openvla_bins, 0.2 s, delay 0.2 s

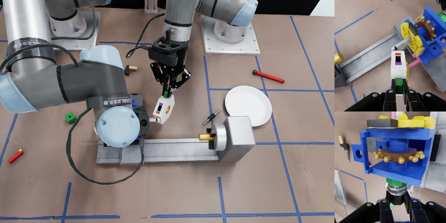R -188 30 725, -33 0 95, 1 100 0, 27. L 0 -60 746, -14 81 56, -88 -36 31, 13. Camera 792, 5 -49 -87

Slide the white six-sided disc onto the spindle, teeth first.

128 128 128 128 128 128 0 130 132 125 128 117 117 0
